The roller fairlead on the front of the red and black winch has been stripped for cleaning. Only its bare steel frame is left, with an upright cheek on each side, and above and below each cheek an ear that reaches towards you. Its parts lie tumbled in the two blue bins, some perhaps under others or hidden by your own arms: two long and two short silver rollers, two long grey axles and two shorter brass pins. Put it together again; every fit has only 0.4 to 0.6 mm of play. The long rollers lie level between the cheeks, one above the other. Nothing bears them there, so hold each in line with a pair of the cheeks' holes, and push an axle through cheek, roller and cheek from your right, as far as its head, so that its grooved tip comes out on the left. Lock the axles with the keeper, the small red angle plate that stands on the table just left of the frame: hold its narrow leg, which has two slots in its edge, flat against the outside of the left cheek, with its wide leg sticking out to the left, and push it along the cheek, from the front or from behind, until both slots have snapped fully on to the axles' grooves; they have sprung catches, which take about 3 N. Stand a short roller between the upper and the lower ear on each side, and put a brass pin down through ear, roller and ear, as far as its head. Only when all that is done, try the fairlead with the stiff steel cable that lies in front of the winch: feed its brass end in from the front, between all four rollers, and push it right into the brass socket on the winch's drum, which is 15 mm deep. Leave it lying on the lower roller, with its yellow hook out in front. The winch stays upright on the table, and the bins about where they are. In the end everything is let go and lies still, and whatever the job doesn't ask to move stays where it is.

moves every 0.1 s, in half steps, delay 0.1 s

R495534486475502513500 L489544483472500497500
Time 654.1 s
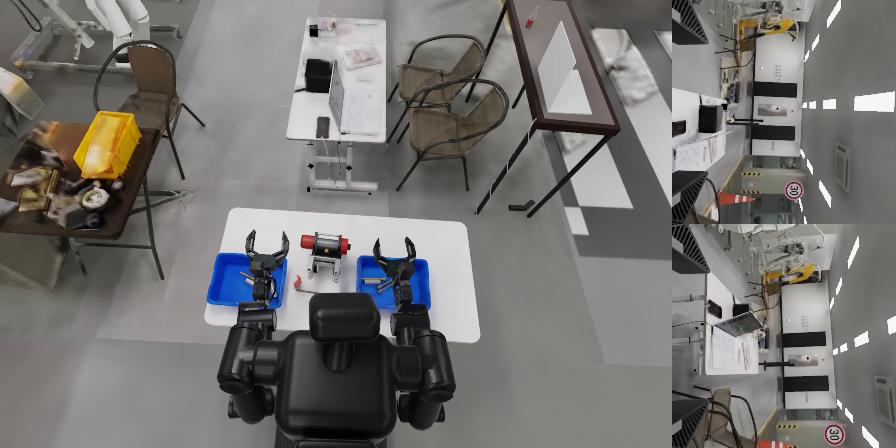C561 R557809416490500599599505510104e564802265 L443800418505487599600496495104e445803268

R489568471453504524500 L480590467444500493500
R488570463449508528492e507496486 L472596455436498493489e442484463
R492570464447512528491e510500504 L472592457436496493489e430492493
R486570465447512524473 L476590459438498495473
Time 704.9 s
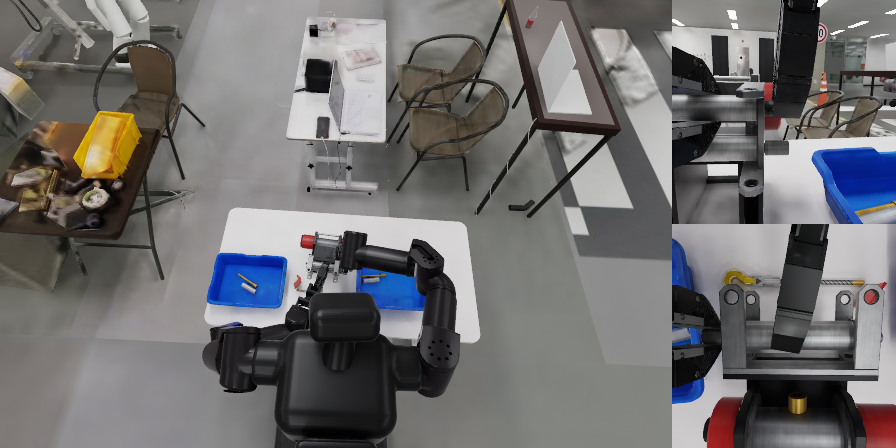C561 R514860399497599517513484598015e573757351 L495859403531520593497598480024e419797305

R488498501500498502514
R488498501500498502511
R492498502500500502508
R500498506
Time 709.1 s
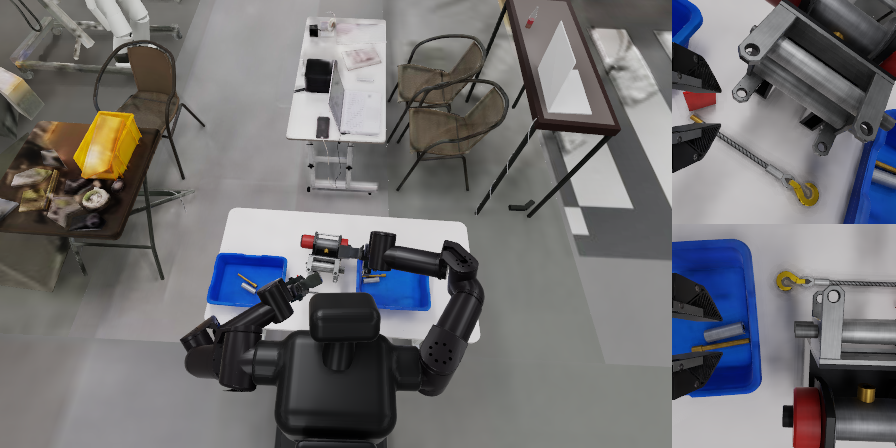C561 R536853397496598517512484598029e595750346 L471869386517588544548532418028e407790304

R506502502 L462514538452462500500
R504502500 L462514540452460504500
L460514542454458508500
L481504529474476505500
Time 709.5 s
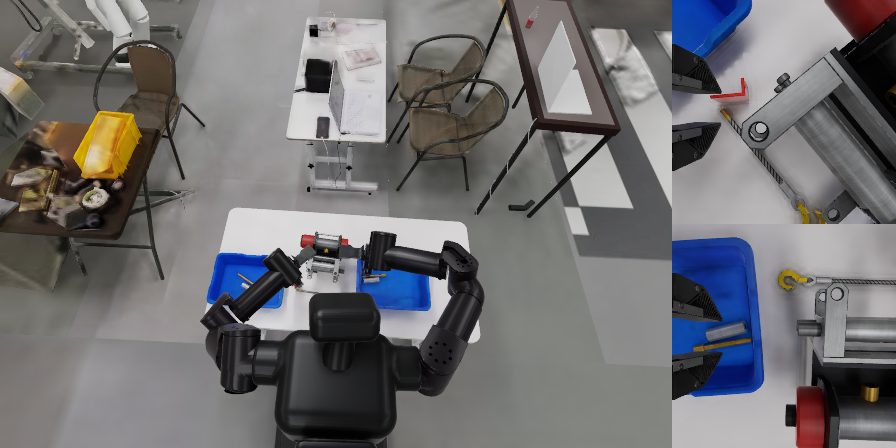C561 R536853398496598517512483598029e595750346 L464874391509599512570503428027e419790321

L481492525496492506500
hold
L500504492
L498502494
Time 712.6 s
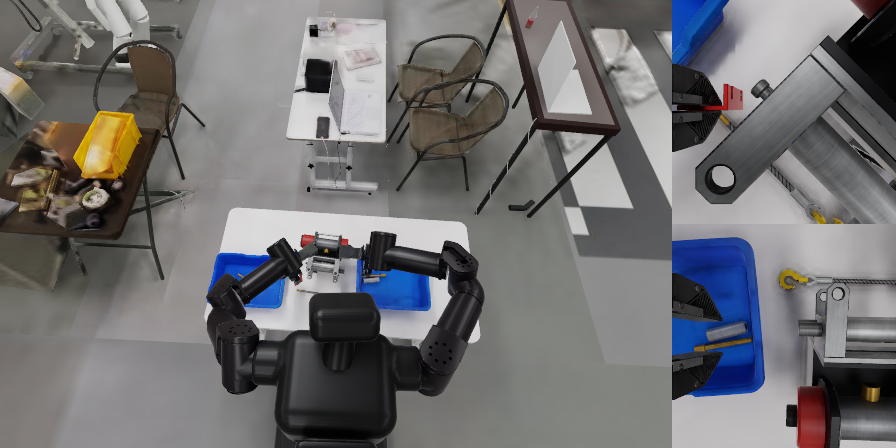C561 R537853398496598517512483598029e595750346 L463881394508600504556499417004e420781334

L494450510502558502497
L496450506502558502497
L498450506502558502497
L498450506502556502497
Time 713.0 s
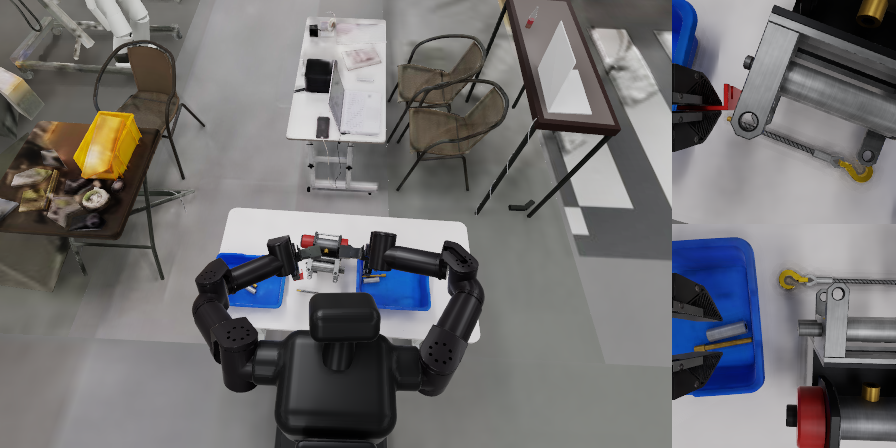C561 R537853398496598517512483598029e595750346 L464871394509600501516499401004e412769339

L506460508500544500497
L516470511500532500497
L515486519502516500497
L511496525
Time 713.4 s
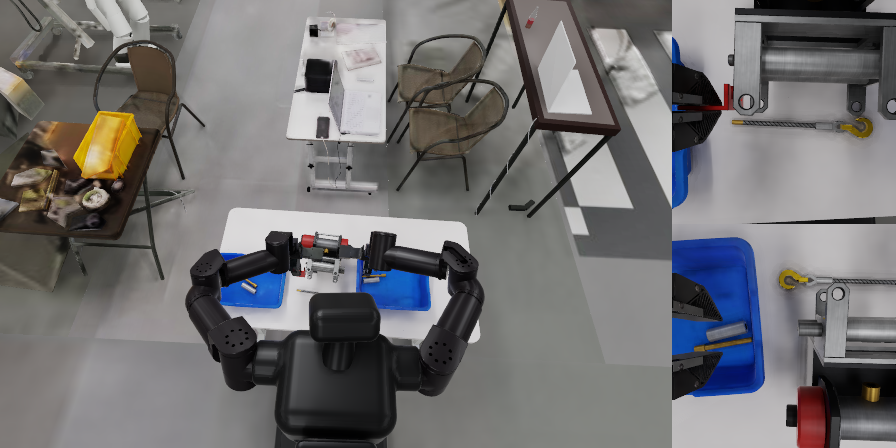C561 R537853398496598517512483598029e595750346 L466863396509600498488500401004e409762342

L501500514
L500498506
hold
hold
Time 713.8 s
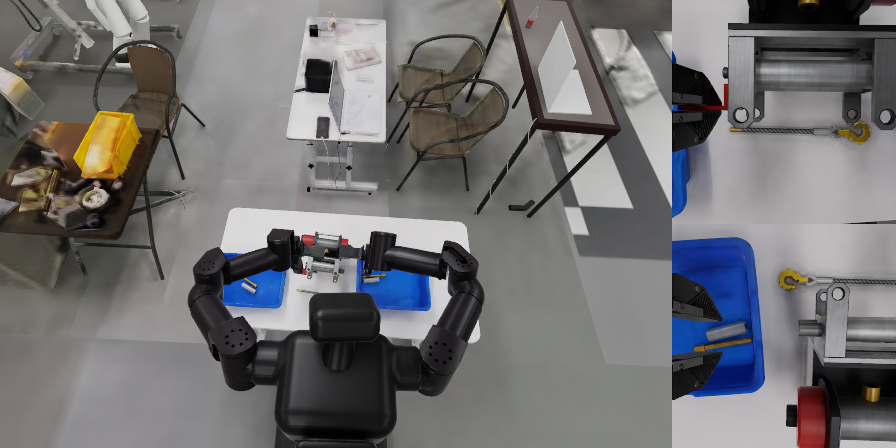C561 R537853398496598517512483598029e595750346 L467863398509600499487500401004e410761343

L502498508502502500497
L505498514504504498497
L505498514
L503500514
L503498514
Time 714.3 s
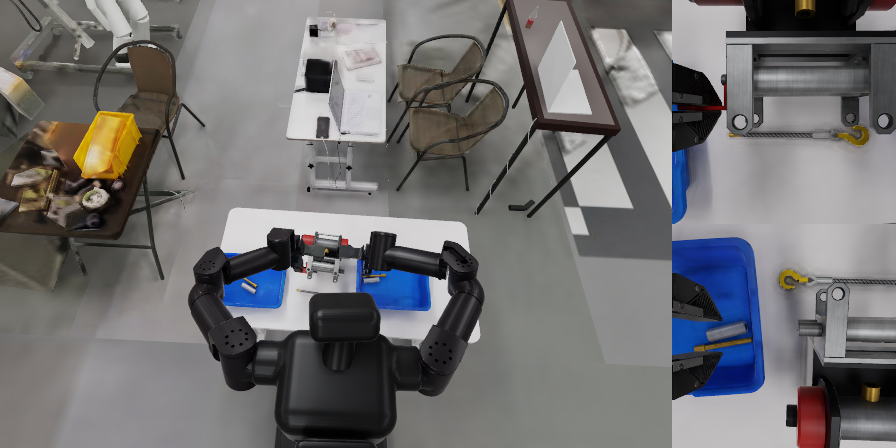C561 R537853398496598517512483598029e595750346 L468863400509600500485501401004e411761344

L501498514
L501496514
L501496512
L499494514
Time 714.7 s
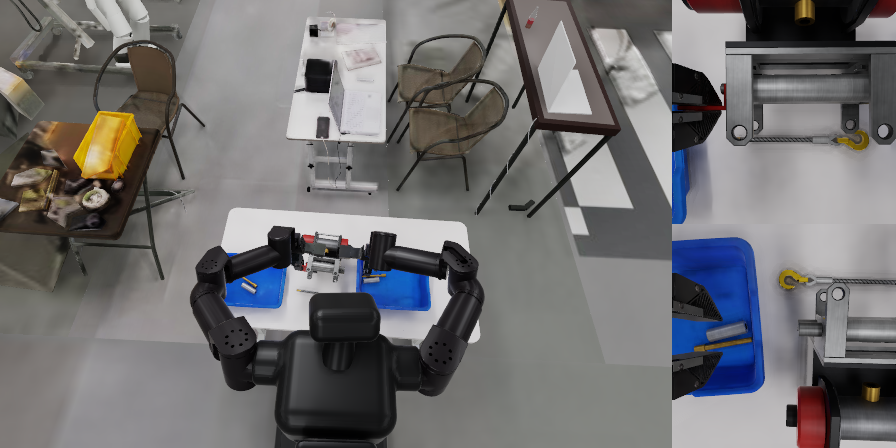C561 R537853398496598517512483598029e595750346 L468863402509600500485501401004e412761345

L499494518
L499494516
L500494510
L500496508
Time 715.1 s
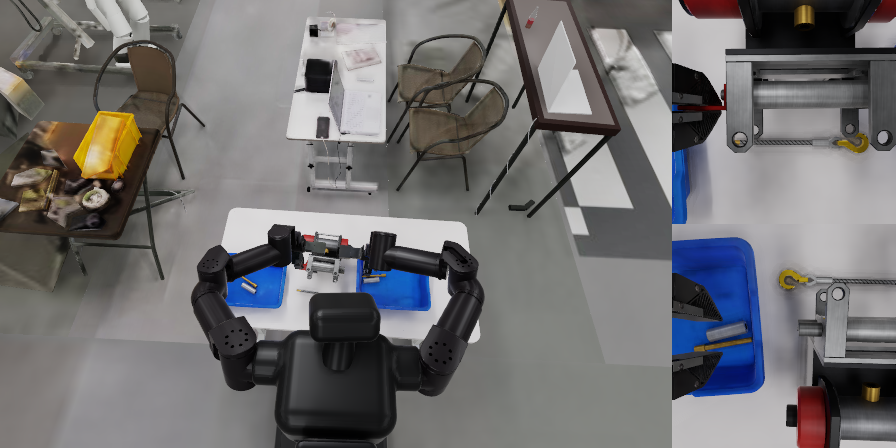C561 R537853398496598517512483598029e594751346 L468863403509600500485501401004e413761345

L498496508
L498496508
L500496508
L500496508
L500496506
R520552503506490490509 L500496506500498500514
R538604504513478481509 L500496506500498500514
R541630488507476478510 L498484504500500500516
R533626490505480480506 L498474498500502500509
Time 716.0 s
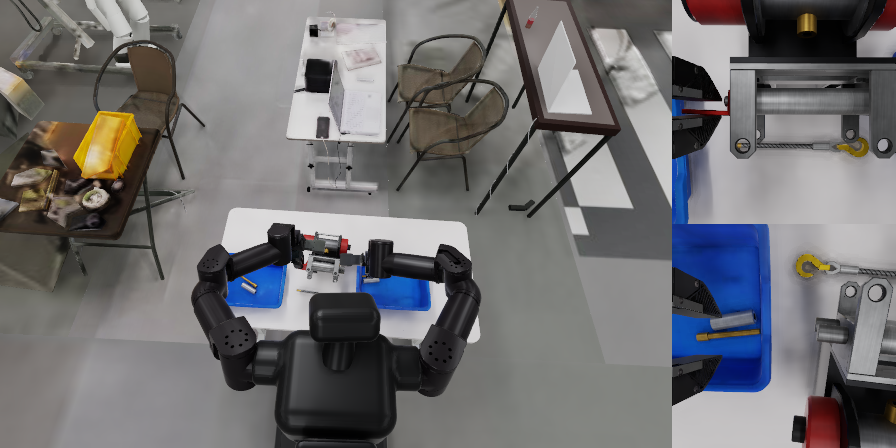C561 R542866400503597524501476597036e592755346 L468862404509600500486502401015e413761345

R518612499503488488500 L496460494498500500510
R506608494500496494500 L496454490498500500507
R502562498 L477464485500506502505
R498522492 L455480478502510506500
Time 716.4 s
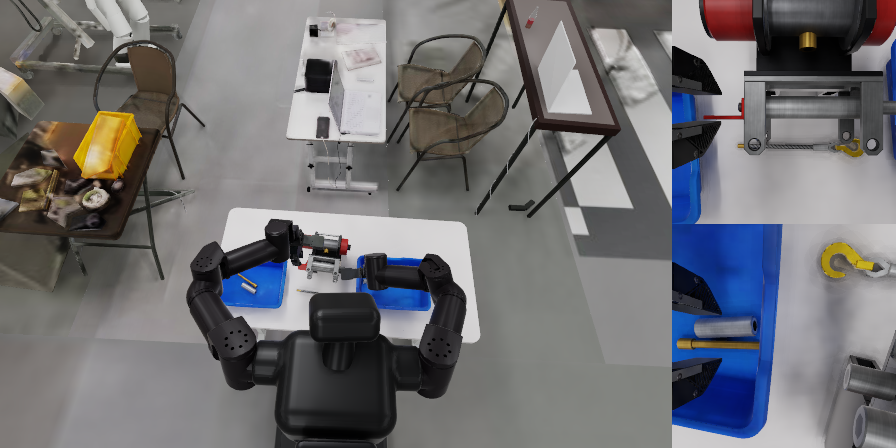C561 R545887400508596527492473596040e584765344 L466853405509600502485503401025e409757345

R494500500 L422518466501514514500
R496498502 L406546460501520518500
R496498502 L394562453501520520505
R496498502 L392564451501520520505
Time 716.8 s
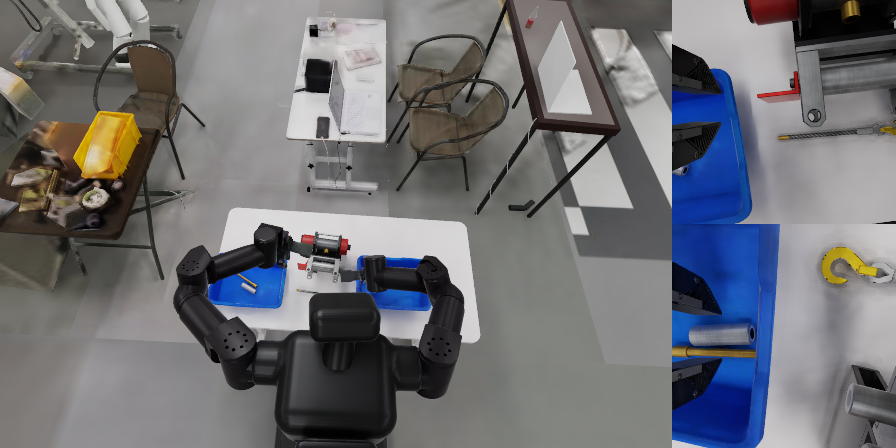C561 R545888399509596527492474596041e583767344 L450855403499600507474506404027e401754340

R496498502 L392566449499520520507
L390566451499520520505
L388566451499518520500
L388566449499518520500
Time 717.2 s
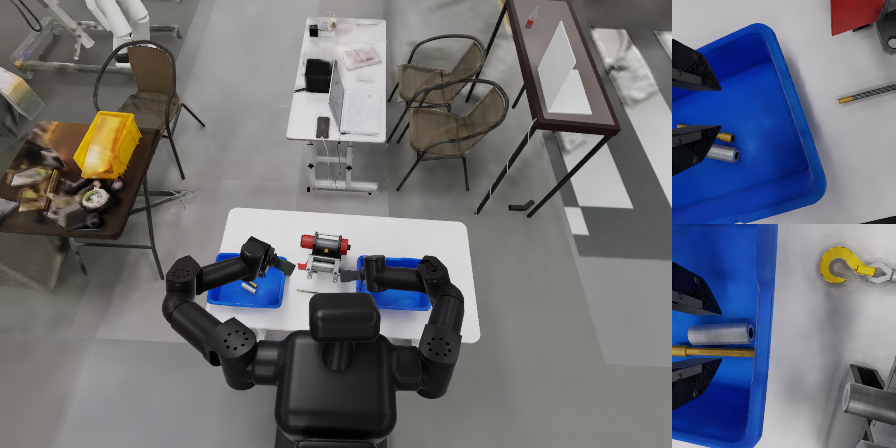C561 R545888399509596527492474596041e583767344 L428866397487598512458506409033e394754333

L406572454497516518500
L422576458495512516500
L457586468496506510500
L483594473496502504500e532554504
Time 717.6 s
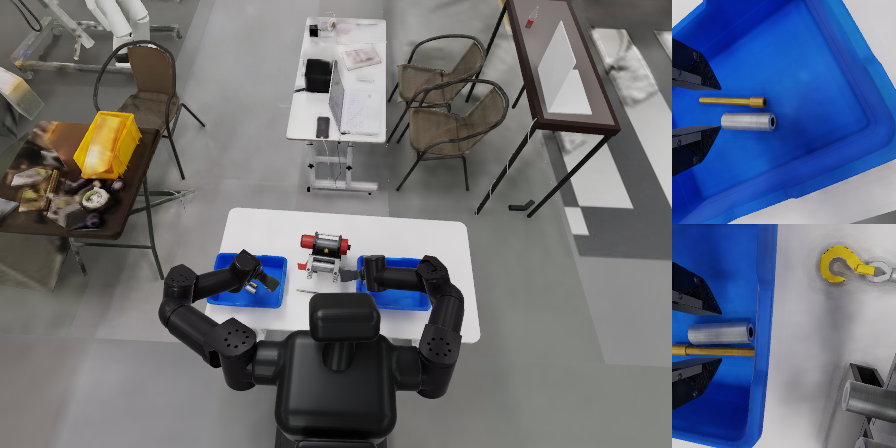C561 R545888399509596527492474596041e583766344 L410879393477596516449502414033e392757329

L497562476e522538499
L497526478
L499508488
L501508488
